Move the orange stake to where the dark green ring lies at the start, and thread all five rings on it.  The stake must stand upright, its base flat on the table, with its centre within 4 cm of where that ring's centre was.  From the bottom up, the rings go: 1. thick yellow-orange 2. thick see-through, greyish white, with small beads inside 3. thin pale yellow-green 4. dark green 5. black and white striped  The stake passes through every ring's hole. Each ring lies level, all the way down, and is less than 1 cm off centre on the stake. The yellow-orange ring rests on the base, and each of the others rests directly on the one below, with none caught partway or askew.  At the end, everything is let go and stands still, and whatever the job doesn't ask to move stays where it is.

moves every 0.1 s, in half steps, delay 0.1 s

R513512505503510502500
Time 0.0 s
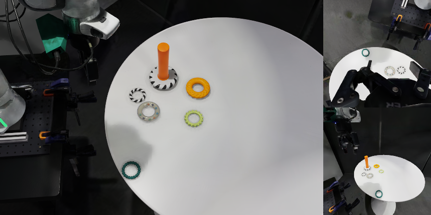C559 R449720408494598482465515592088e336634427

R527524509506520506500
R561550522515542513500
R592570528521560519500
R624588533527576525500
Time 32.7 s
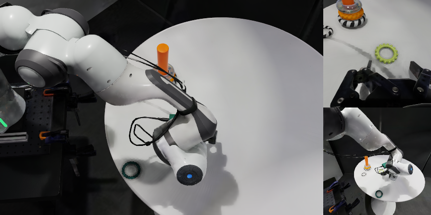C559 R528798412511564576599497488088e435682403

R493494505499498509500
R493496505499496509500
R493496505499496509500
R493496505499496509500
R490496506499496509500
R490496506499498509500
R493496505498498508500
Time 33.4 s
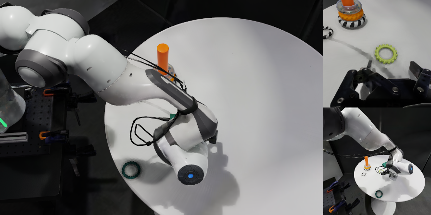C559 R528797412510564576599497489088e435682403

R494498503499498506500
R494498503499498506500
R494496503499498506500
R494496503499498506500
R494498503499498506500
R492498502499498506500
R492498502499498506500
R492498502499498506500
R492498502499498506500
R495502513499498506500
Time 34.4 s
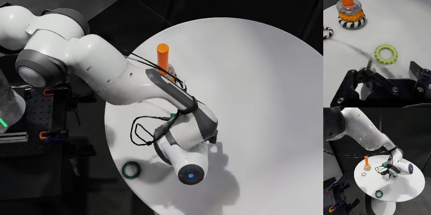C559 R528797412510564577599498489088e435682403

R497506526
R501512535
R501518542
R502522545
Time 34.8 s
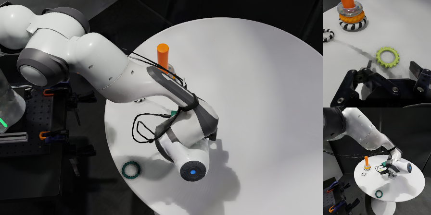C559 R528798415508564577600500490088e436683404

R505524544
R506520538
R505516531
R503510518
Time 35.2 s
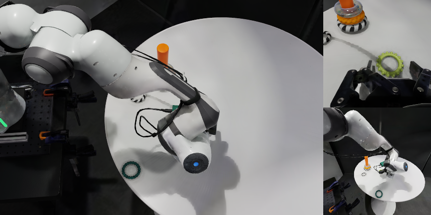C559 R528801422505564577600501492088e437684407

R502504508498506499500
R502502504501506498500
R503500502501506498500
R503500502501506498500
R503500502501506498460
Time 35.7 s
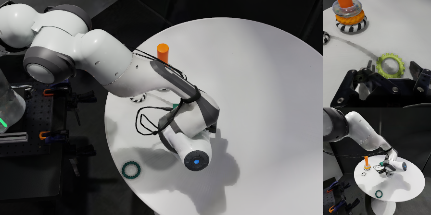C559 R528802423505564576600501493088e437684408

R503500502501506498460
R503500502501506498460
R501500503501506498460
R499500502500504500460
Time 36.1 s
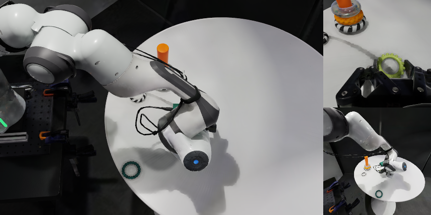C559 R529802423506564577600501491066e437684408

R496500502498502499460
R495500501498502499460
R495500501498502499460
R495500501
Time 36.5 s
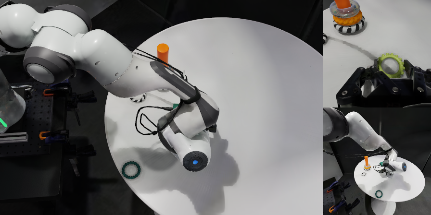C559 R529802423507564577600501490065e437684408

R495500501
R495500501
R495500501
R495480501
R495462501
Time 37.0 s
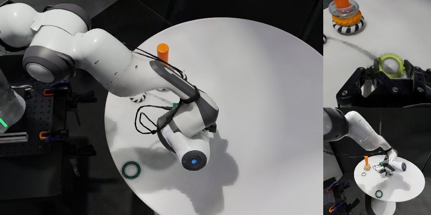C559 R529802423508564576599500489065e437683408

R491426508
R489394515
R475366536
R455352557
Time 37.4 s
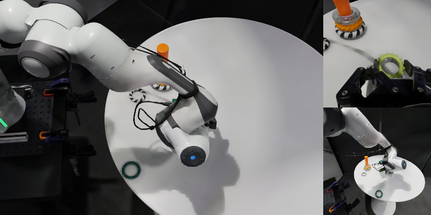C559 R529795424509564576599499489065e435677409

R438344580
R425342590
R420342595
R418342594
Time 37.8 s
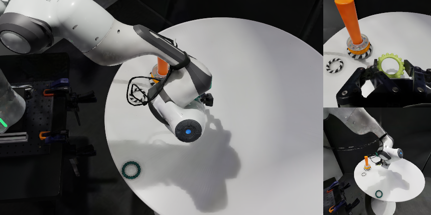C559 R524774435508564577599499490065e426661415

R419346589
R421350586
R423376585
R426400584
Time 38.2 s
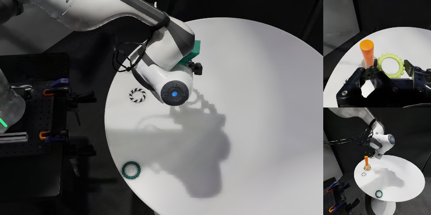C559 R514753450508564577600500490065e411646422

R433442577
R442474573
R459506550
R474526533
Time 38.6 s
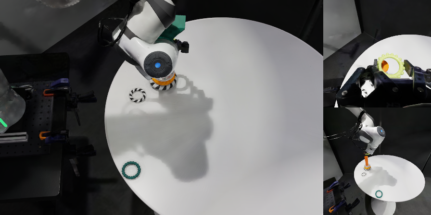C559 R504746462507565576600500490065e399638426

R491526516
R503520506
R512506503
R517498503
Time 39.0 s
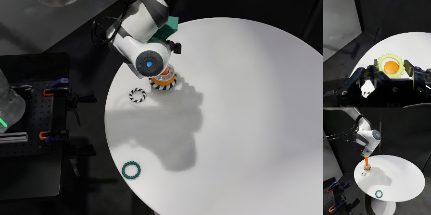C559 R499751465507566575599502489065e398637427

R519492504
R520490505
R520490505
R520490505
R520490505
R520490505
R519492504
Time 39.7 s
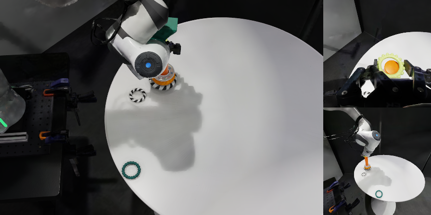C559 R499751465508565575599501489065e398637427

R517494503
R512496503
R510498503
R508498502
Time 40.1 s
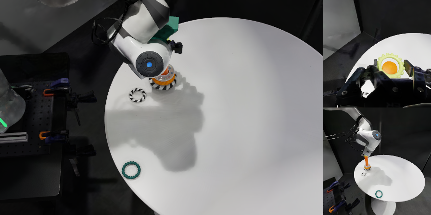C559 R501750465509565575599500489065e398638427

R506498501
hold
hold
hold
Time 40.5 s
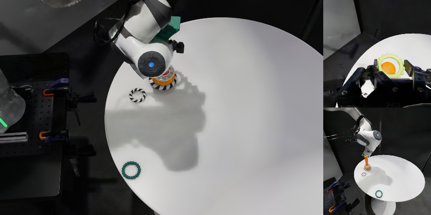C559 R502750465508565576599500489065e399638427

hold
hold
hold
hold
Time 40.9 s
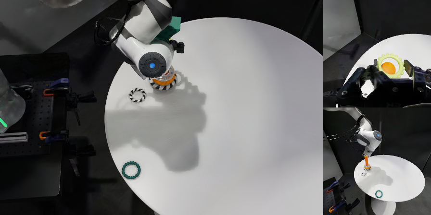C559 R502750465508564576599500489065e400638427

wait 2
R497514501
R497526498
R497542498
R497552498
R499564497
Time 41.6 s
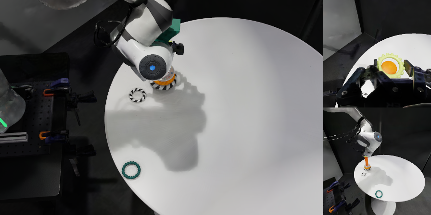C559 R501753465507564577600500490065e401639427

R502574497
R504592498
R504610498
R505612499
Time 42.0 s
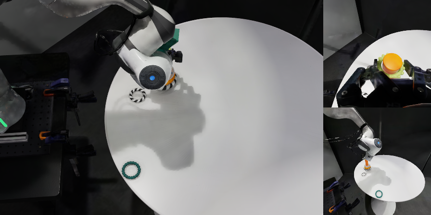C559 R500763465507563577600501490065e407642426

R506608501
R510590503
R512572503
R512552503
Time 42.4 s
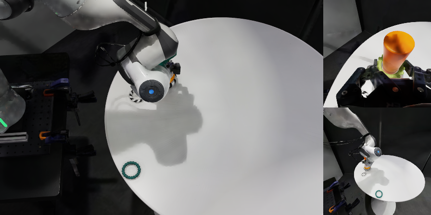C559 R500777465507563577600501490065e415648426

R512540503
R511526502497502498523
R508518502497502498523
R508512502497502498523
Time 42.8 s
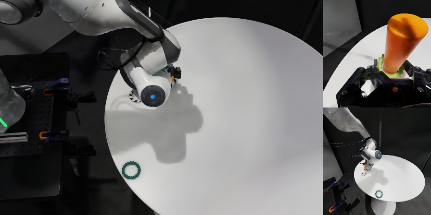C559 R500782465507563577600501491069e418651426

R506508501497502498516
R506508501496502500508
R506508501
R506508501
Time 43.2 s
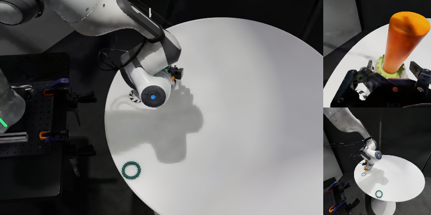C559 R501783465507563577600501491088e419651426

R504508500
R503508502
R502508501
R502508501
R503506499
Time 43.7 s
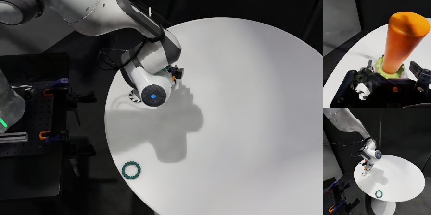C559 R501783465507563577600500491088e419651426

R503506499
R503506499
R503506499
R502506501
R502506501
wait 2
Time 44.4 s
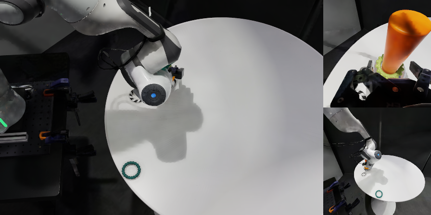C559 R501784465507564576600500491088e419652426

hold
hold
hold
R498494483
R495488465
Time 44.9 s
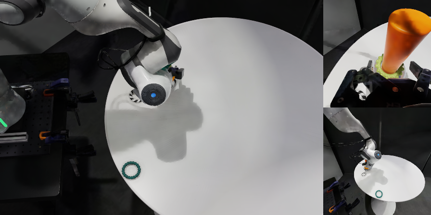C559 R501784465507564576600500490088e419652426

R492476431
R484466403
R473462383
R465462373
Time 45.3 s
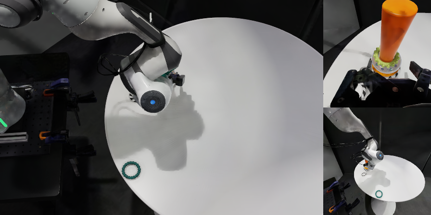C559 R502783456509565575599500488088e418651423

R453474362
R443486354504496498500
R436496347504494498500
R433502344504494498500
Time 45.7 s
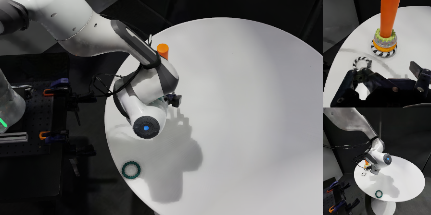C559 R498782433509566575599501487088e416651416

R433510344504492498500
R438514344504492498500
R442516344505492499500
R445518343504492500500
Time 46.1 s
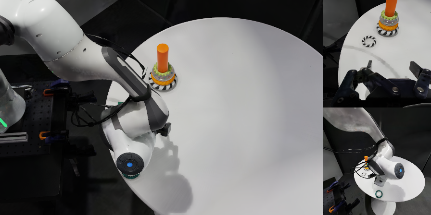C559 R489784408510566575599500486088e415652407

R446520342504492500500
R447520340504490500500
R451518349505490499500
R454518356505490499500
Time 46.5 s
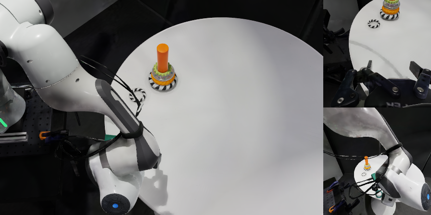C559 R481787383510566575599501486088e416658397

R458520377505490499500
R461522392504490500500
R472534436503490499500
R481546473503490499500
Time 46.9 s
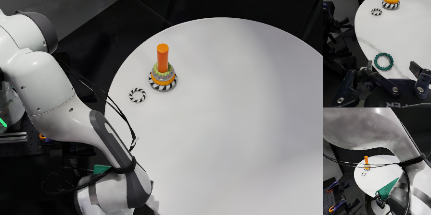C559 R476790364511565575599500486088e417666387

R487540502503490499500
R491532516503490499500
R496516511503492499500
R497504505501494498500
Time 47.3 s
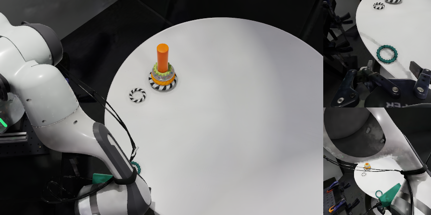C559 R474797363509564576599501487088e419671384

R498496499
R497494498
R497494498
R496494500
R496494500
R496494500
R496494500
R496494500
R496494500
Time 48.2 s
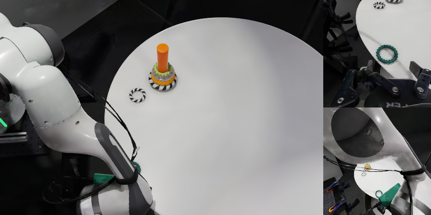C559 R474798364508564576599501488088e420671384

R495494501
R495494501
R495496501
R495496501
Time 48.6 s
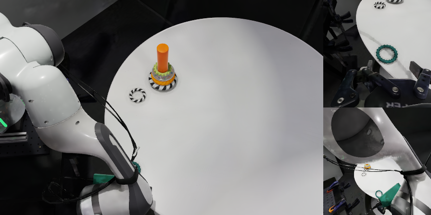C559 R474797364508564576599500489088e420671384

R495500513
R498504524
R497510537
R498516547
R498518552
R502520552
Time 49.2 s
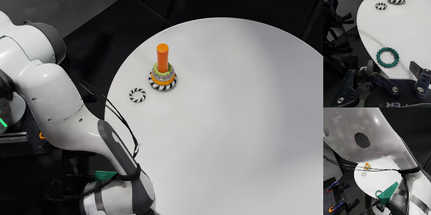C559 R474799368506564577600501491088e421671386

R502516545
R501512538
R499504525
R500498516499506497500
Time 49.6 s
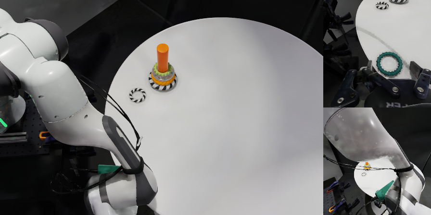C559 R475802373505564577600502492088e422672388

R498496511499506497500
R499494509499506497500
R499494509
R499494509
R499494509
R499494509
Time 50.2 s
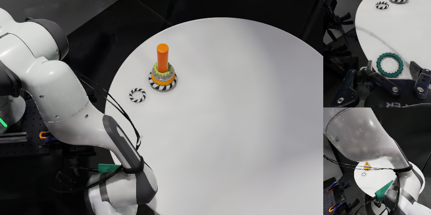C559 R475802374506564577600502491088e422671388

R498492508
R499490506
R500490504
R501494503
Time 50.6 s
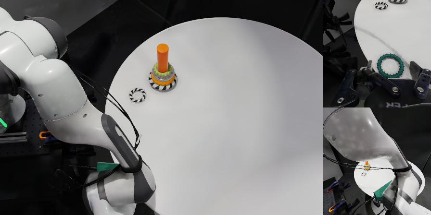C559 R475802375507564576599501490088e422670388

R500498500
hold
hold
hold
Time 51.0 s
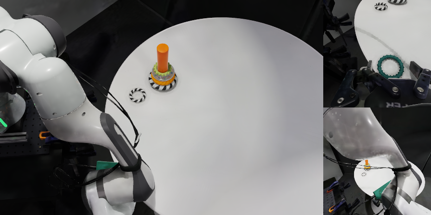C559 R475801375508564576599501489088e421669389

R503500499500500500460
R503500499500500500460
R503500499500500500460
R501500498500500500460
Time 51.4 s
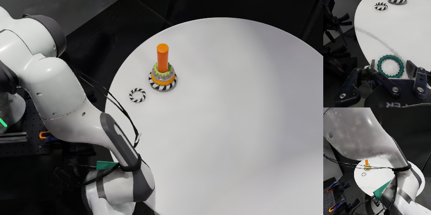C559 R475801375508564576599501489071e421669389

R501500498500500500460
R501500498500500500460
R501500498500500500460
R501500498500500500460
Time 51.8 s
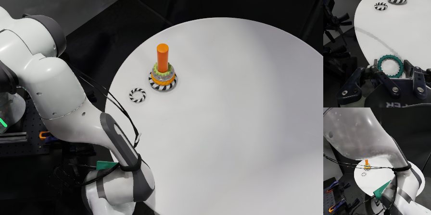C559 R475801375508564576599500489065e421669389

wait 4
R500480500
R500460500
R504426516
R504398533
R511388578502496504490
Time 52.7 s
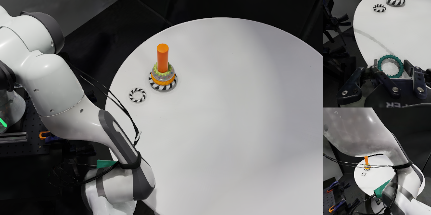C559 R476797375509565576599498489065e420666390

R516390616501492505490
R521398651500490507490
R523408668499488509490
R525414669498490508490
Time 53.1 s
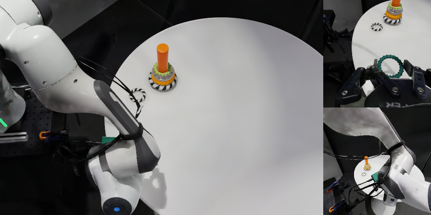C559 R482781390507563577600497493065e415656398

R525416665496494507490
R525416660497496505490
R527416657498496503490
R528416655498496503490
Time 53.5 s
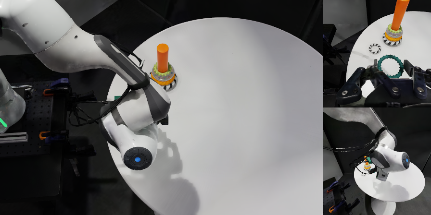C559 R488769415501564577600498500065e410647410

R531418654498496503490
R531420650497496505490
R532422648497498505490
R530430633500498504490
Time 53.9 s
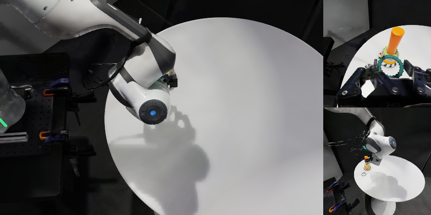C559 R494756440498564577600498504065e405641419

R529436618500498504490
R526450596
R527460580500498504490
R526490559
